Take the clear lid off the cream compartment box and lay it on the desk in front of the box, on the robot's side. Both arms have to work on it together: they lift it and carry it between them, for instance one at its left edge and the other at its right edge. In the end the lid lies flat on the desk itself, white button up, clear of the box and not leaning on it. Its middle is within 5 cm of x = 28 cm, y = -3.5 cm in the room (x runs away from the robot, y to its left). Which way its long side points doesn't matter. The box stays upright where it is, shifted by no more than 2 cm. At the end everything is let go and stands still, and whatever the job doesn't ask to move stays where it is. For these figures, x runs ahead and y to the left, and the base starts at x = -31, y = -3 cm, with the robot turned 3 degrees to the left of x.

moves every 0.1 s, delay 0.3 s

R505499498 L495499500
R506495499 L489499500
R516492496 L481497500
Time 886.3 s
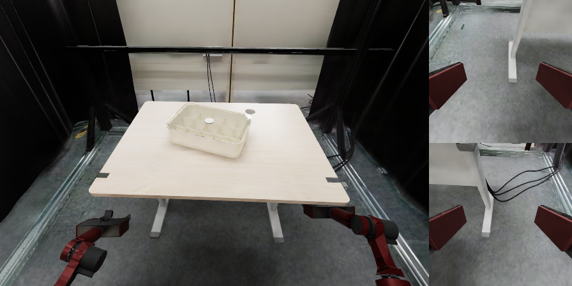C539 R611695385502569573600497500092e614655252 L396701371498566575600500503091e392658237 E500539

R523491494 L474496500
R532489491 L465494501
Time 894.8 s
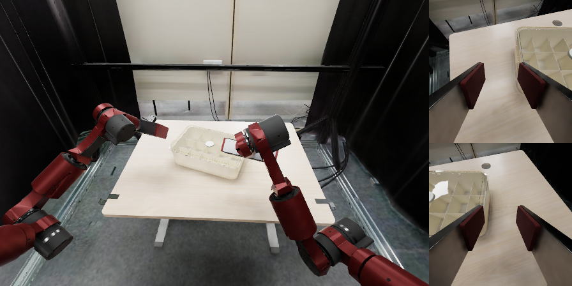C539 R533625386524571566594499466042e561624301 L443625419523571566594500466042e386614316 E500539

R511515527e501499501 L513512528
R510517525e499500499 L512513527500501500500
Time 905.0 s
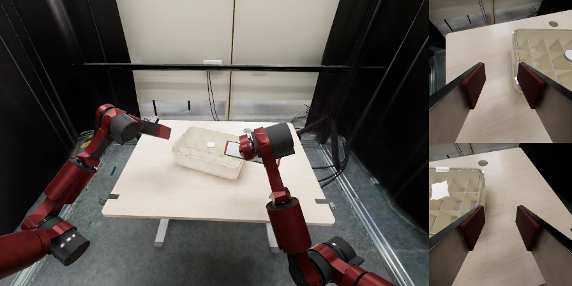C539 R535626385524571566594498466041e554627293 L445625417524571566594499466041e396619313 E500539

R508512527 L509513529
R508514527 L509514528
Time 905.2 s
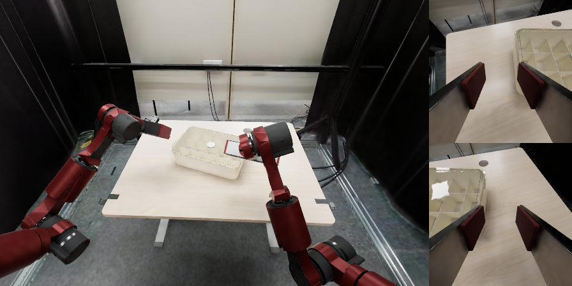C539 R535627387524571566594499467041e554627293 L445627420523571566594500467041e396618314 E500539

R506516521 L508515521
R505517516e500499500 L507516515
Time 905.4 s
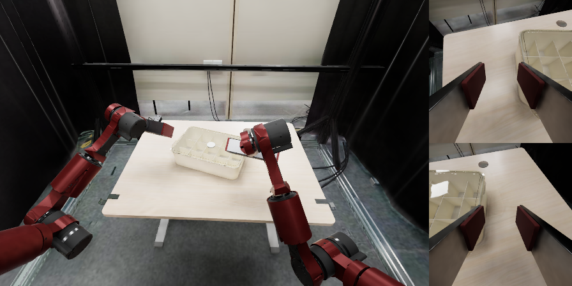C539 R537630394524571566594499467041e556626296 L447630428523571566594500467041e398615316 E500539

R502518511e498501497 L505518510
R500517507 L505518506
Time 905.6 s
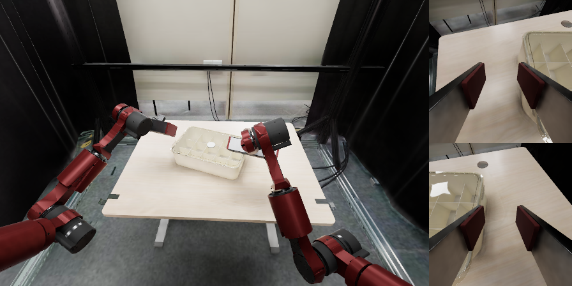C539 R538633399524571566594499467041e557625297 L448634432523571566594500467041e400613318 E500539

R499512504 L505512502
R497507503 L505506500
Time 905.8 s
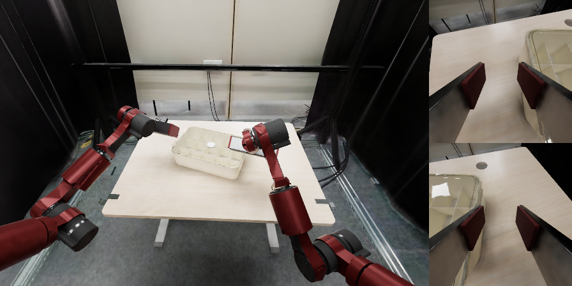C539 R540635402525571566594499466041e558625297 L449637434524571566594500467041e401612318 E500539

R495503503 L505503499
R495501503 L505501498
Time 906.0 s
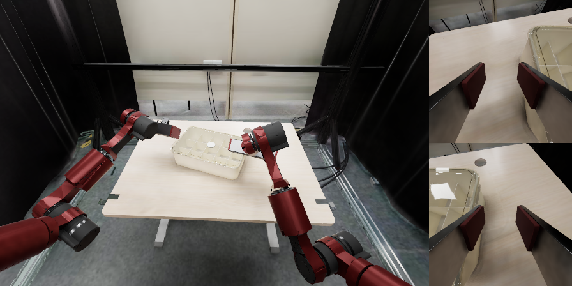C539 R539639403524571566594499466041e558626297 L450640436524571567594500467041e403612318 E500539

R495500502 L506500498
R494499502 L506500498
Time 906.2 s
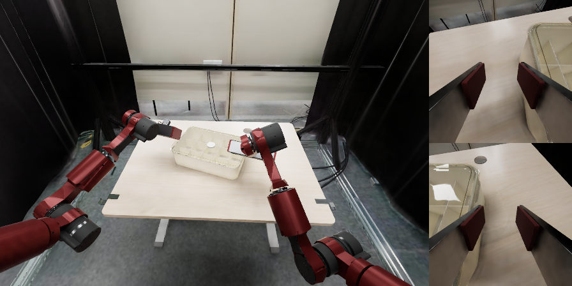C539 R539640403525571566594499466041e558626297 L451640436524571567594500467041e403613318 E500539

R494499502 L506500498
R494499502 L505500498
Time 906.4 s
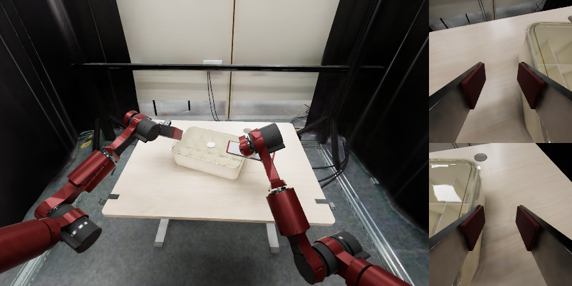C539 R538641403525572565594499466041e557625297 L452640435524571567594500467041e404613318 E500539

R496499502e493496499 L504500498
R498499501e494498498 L502501499
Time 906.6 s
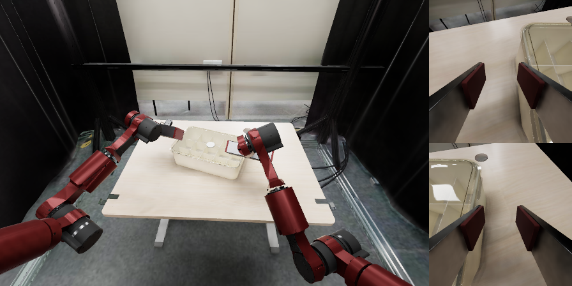C539 R537641404525572565594498466041e557625297 L453640435523571567594500467041e404613318 E500539

R498496500 L502498499
R498494500 L502494499
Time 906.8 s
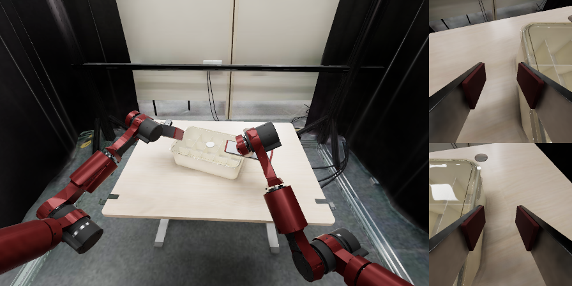C539 R537641404526571565594497465040e556624297 L453640435522571567595501467040e405613318 E500539

R498490500 L502491499
R498487500 L502488499
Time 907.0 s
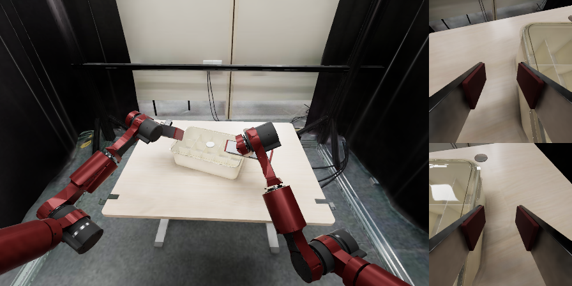C539 R537641404526572565594497465040e555624297 L453640435522571567595501467040e405613317 E500539

R498486501 L502487500
R498487501 L502488500
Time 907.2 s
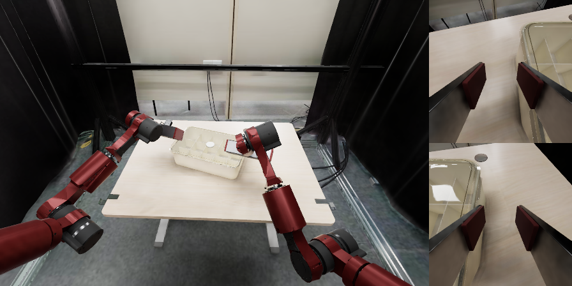C539 R537640404526572565594497465040e555623297 L453640435522571567595501467040e405613318 E500539

R498490500 L502490499
R498492500e492495499 L503493499
